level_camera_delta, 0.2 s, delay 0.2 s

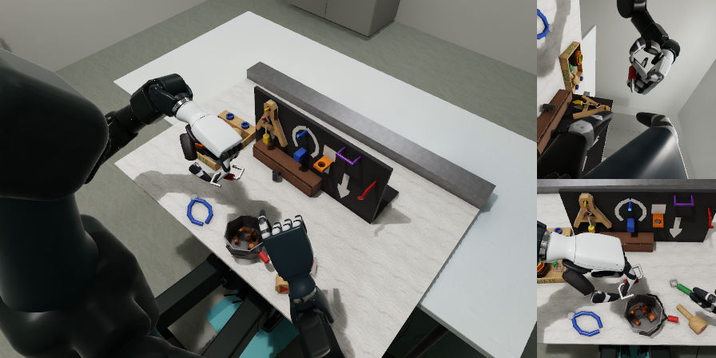R -11 658 440, -42 -1 91, -16 -98 -8, 26, tips -6 68 200, 0 112 197, -12 80 139, -35 88 135, -57 99 133. L -126 659 533, -15 80 -58, 94 -7 -34, 5, tips -14 96 188, -7 154 171, 5 111 123, 28 117 119, 51 127 115. Camera 942, 0 77 63, 100 0 0

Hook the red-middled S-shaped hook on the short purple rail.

R472492536522502501499t500500500i500501500r500500500 L497494499501503500495t500500500
